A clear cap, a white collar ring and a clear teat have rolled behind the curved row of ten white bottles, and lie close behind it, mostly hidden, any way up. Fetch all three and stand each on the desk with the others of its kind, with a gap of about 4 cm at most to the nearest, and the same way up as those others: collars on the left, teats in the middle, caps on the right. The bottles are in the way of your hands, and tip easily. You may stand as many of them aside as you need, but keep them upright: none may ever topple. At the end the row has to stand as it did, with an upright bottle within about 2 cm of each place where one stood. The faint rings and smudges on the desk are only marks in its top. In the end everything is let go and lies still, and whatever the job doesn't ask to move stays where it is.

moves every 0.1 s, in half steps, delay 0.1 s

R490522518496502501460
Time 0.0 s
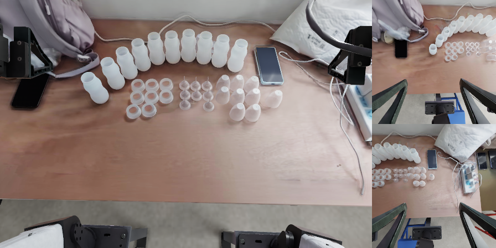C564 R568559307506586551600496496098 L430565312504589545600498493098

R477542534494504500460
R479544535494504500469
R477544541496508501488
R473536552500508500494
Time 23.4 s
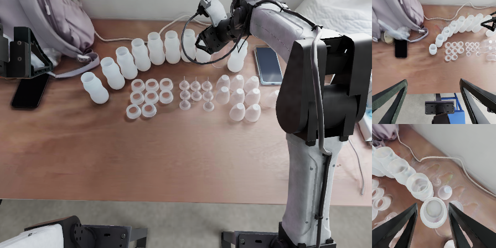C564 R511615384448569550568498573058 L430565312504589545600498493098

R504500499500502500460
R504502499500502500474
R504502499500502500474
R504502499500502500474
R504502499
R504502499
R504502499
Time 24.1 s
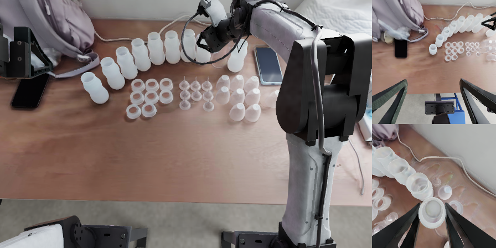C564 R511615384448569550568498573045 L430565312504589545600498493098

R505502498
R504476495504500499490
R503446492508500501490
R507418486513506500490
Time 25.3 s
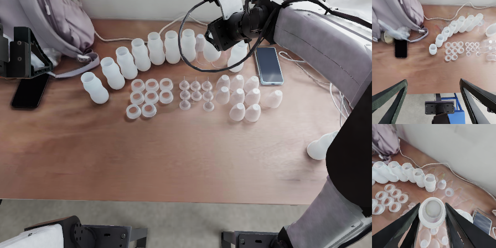C564 R518593365462566566584493554045 L430565312504589545600498493098

R581460456503542503490
R571466468504534501490
R578472466502536501490
R582480461500538500490
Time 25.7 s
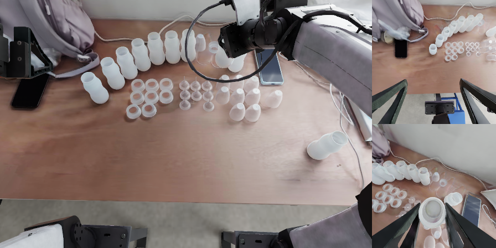C564 R526590359471566570590494543045 L430565312504589545600498493098

R587484452497542501490
R569480467500534500490
R571484468500532500490
R580492465499534502490
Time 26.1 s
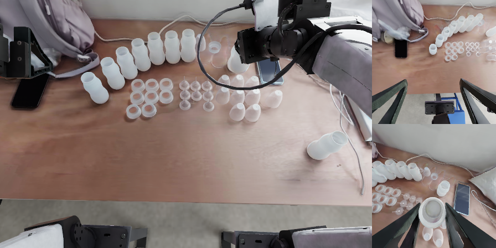C564 R536589353482566573596496527045 L430565312504589545600498493098

R594496457497538501490
R573490468500530500490
R570488469500530500490
R578494466498530499490
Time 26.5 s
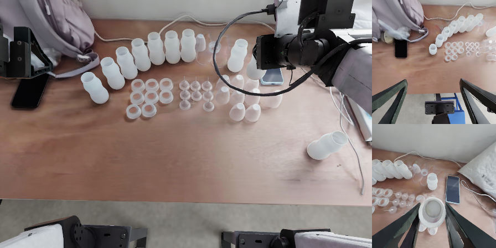C564 R547590348492567574599497514045 L430565312504589545600498493098

R595498459498536499490
R573494468500528500490
R571494468500528500490
R576496465498530499490
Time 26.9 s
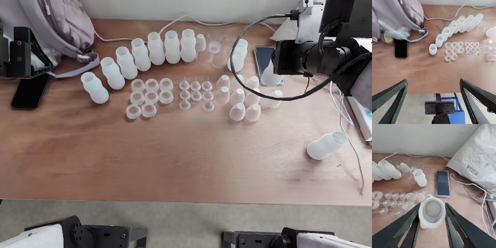C564 R559591344501568573600497500045 L430565312504589545600498493098

R591500458498536499490
R571496468498528499490
R571496468500528500490
R577498468503530499490
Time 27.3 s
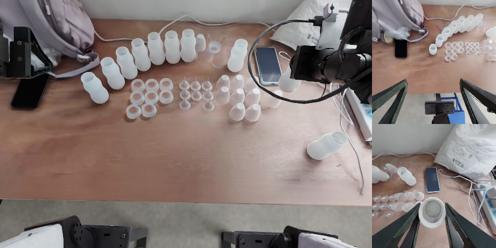C564 R570592339511569571599498487045 L430565312504589545600498493098

R592500462503536499490
R580520466498532499490
R566540470496528501490
R552554472494522500490
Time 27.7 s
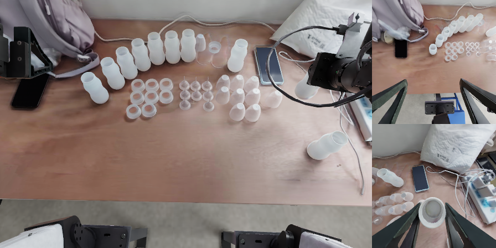C564 R582596335521570568596498473045 L430565312504589545600498493098

R535562478494516500490
R520562486494510500490
R510560489493506502490
R510550489495506502490
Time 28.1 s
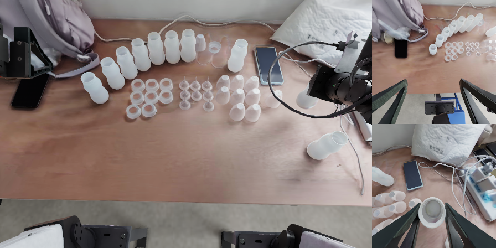C564 R585605333523571566595498469045 L430565312504589545600498493098

R510536491496506501490
R508528494498506499490
R509524499501504498490
R508524501
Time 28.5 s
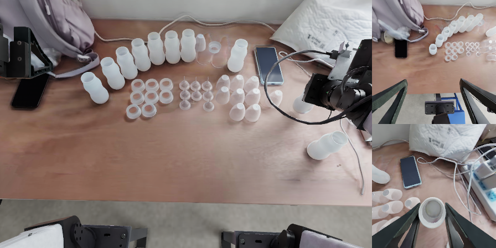C564 R585609333523571567595498469045 L430565312504589545600498493098

R506528500500504500490
R506526500
R504526499500504500490
R505520498
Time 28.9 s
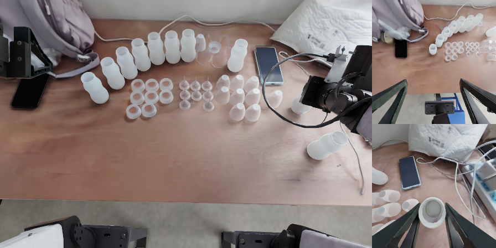C564 R585612334523569568595498469045 L430565312504589545600498493098

R505514498
R506510496
R505506498
R505506498
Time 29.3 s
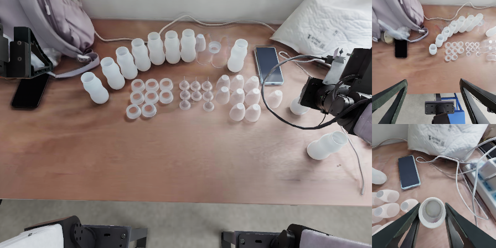C564 R585613334523569568595498469045 L430565312504589545600498493098

R506506496
R505506498
R503504497
R503504497
R503502497
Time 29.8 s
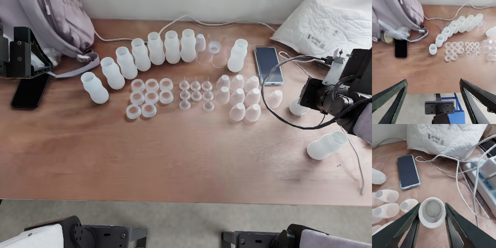C564 R586614334524570567595499468045 L430565312504589545600498493098

hold
hold
hold
R501512498
R499526496496498499490
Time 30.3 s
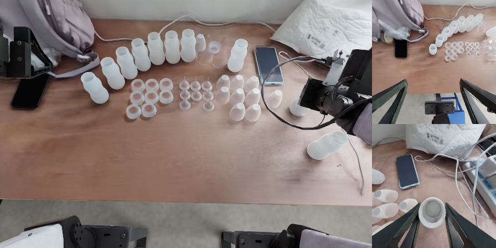C564 R586614334524569568595498468045 L430565312504589545600498493098

R499524496496498501490
R500512500498498499490
R499506497498498499514
R499502497500498500509
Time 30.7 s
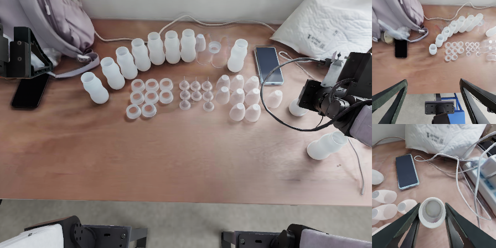C564 R586615334524569568595498468046 L430565312504589545600498493098

R499502497500498500507
hold
R502456507505498498500
R505414515512498496500
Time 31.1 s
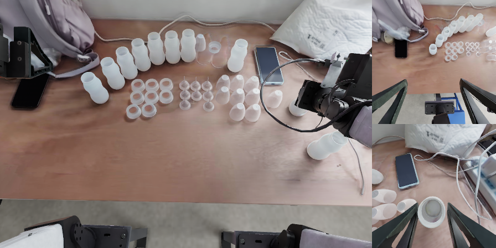C564 R586616333524570567595498468054 L430565312504589545600498493098

R498378523515496495500
R492344535522492493500
R462370542517480495505
R436410543511468500505
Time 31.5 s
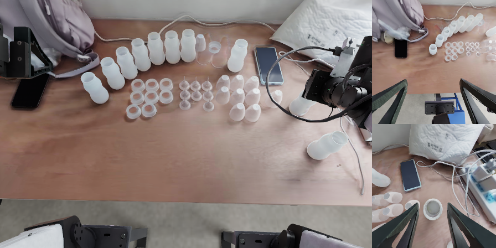C564 R585602335524568569595498468055 L430565312504589545600498493098

R434444536506468502500
R429460541508464503500
R421470549510460501500
R414476552510458501500
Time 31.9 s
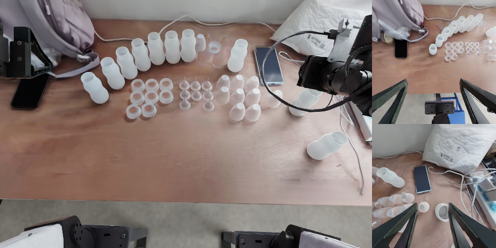C564 R577598339515568572598500480058 L430565312504589545600498493098

R411476556513456500500
R409470559515454499500
R412470556515456499500
R411470556515456499500
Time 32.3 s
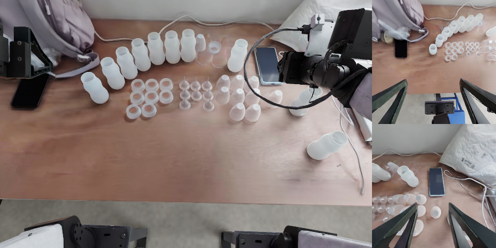C564 R565600346501566575600501498058 L430565312504589545600498493098

R408470557516454502500
R411470556516456502500
R409470555516456502500
R405470554517454500500
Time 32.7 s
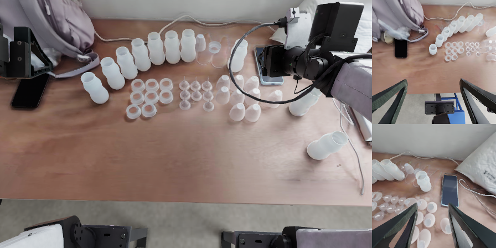C564 R552600354485562577598502518058 L430565312504589545600498493098

R409468553517456500500
R407468552519454500500
R405468554519454500500
R409470549519456500500
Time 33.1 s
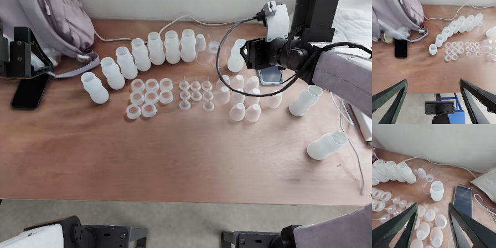C564 R540600362471558576593500536058 L430565312504589545600498493098

R406472545516454502500
R404476545515452501500
R409476542515456501500
R406478539515454501500
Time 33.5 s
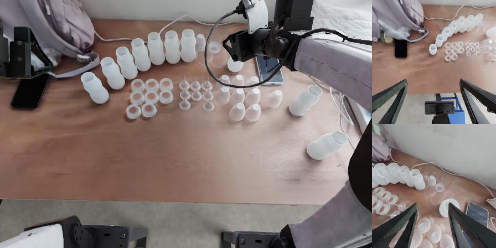C564 R528600369457554572585498552058 L430565312504589545600498493098

R403478540515454501500
R408476540515456501500
R406476537516454503500
R404476538516452503500
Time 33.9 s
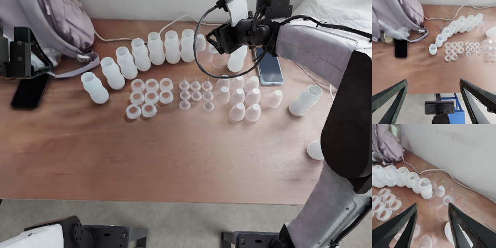C564 R518600375446552566576497565058 L430565312504589545600498493098

R409476536516454503500
R411478530516456502500
R419478525516460502500
R427478521516464503500
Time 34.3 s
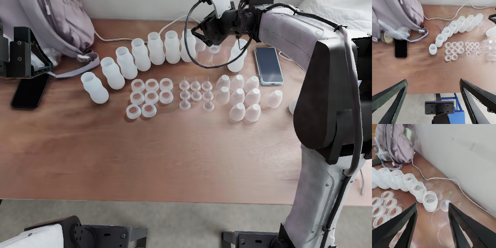C564 R507600382435549558563494577058 L430565312504589545600498493098

R440480513512470502500
R460490505508478503500
R471498503504484501500
R478502501502488501500
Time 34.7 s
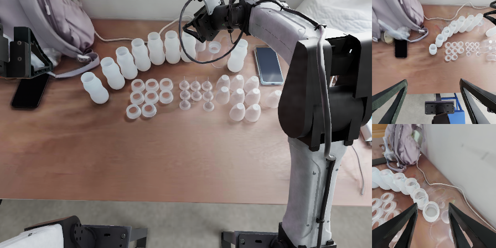C564 R501601385429547552556492583058 L430565312504589545600498493098

R480502502502490501500
R481502500502490501500
R482502502502490501500
R484502503502490501500
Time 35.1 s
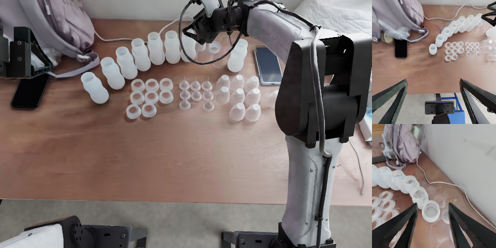C564 R501603386429549551555493583058 L430565312504589545600498493098

R484500503502490501500
R485494501501492503500
R484486498503492503500
R484484498505492504500
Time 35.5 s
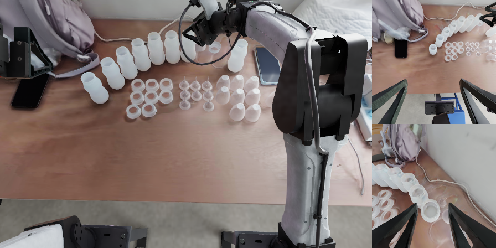C564 R501606386430550550555494583058 L430565312504589545600498493098

R484484498505492504500
R484484498503492503500
R485484499504492501500
R488490498504494501500
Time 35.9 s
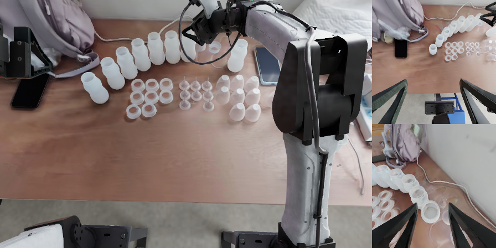C564 R500604387428549550554493584058 L430565312504589545600498493098

R491498497
R493504495
R496504499
R500504500
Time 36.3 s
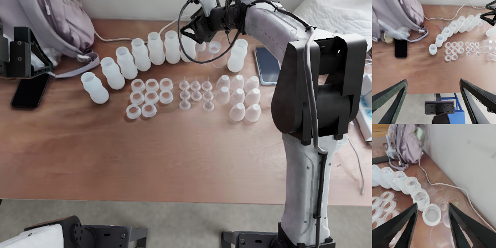C564 R499603386427548549552493585058 L430565312504589545600498493098

R502504501
R502504501
hold
hold
R502504501
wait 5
R502532501494500498500
R502562501488500498500
R503574499486500497500
R503566499488500498500
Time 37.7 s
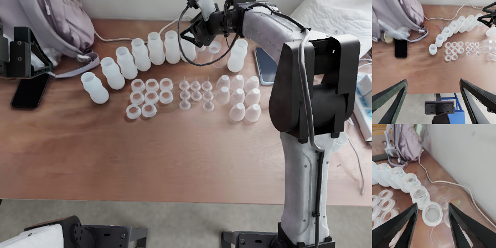C564 R499611386427551546552497585058 L430565312504589545600498493098

R501536498492500499500
R503518499
R502506501
hold
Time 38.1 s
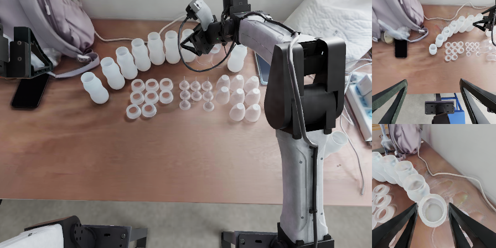C564 R499616386428553544552499585058 L430565312504589545600498493098

R502492501
R502486501502500501500
R502486501502500501460
R502486501502500501460
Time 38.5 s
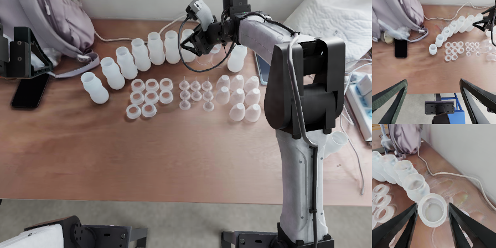C564 R499617386428553544552499585052 L430565312504589545600498493098

R502486501502500501472
R502486501502500501472
R502486501502500501472
R502486501
R502486501
R502486501
R500486500
R499458497508500501490
R499430497512500502490
R509404493516504502490
R517384487518510502490
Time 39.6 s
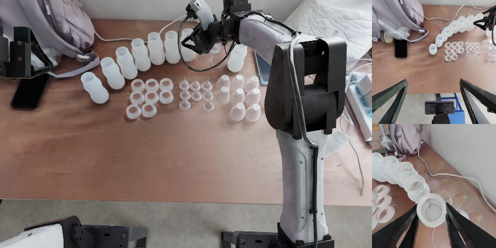C564 R499614386428552545552498585047 L430565312504589545600498493098

R538394475515520501490
R556416467506530500490
R568444464498534499490
R578458464496540501490
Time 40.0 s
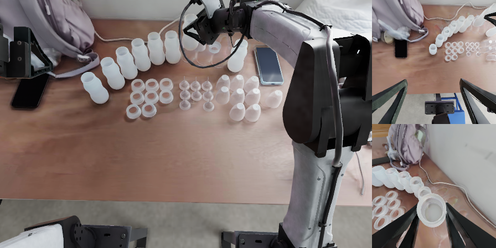C564 R503598380431548554558492581047 L430565312504589545600498493098

R584464460496544501490
R584462453496544501490
R561468471497534501490
R561466471499534502490
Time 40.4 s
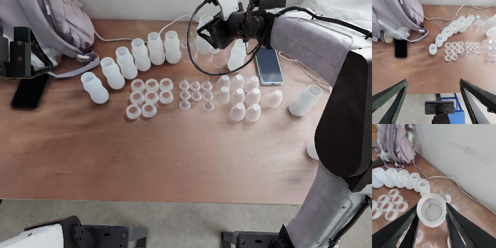C564 R513592372441549564571493570047 L430565312504589545600498493098

R566472464499538502490
R579470451497542503490
R584462449501544503490
R586464448501546503490
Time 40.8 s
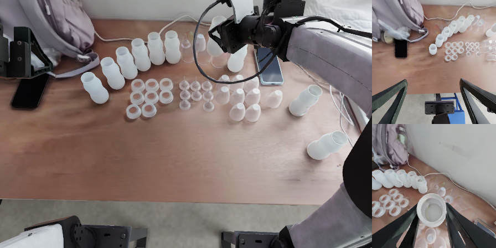C564 R520589366449549571579493561047 L430565312504589545600498493098

R584476449499546504490
R582490448497546503490
R585500445495546502490
R584504442495544502490
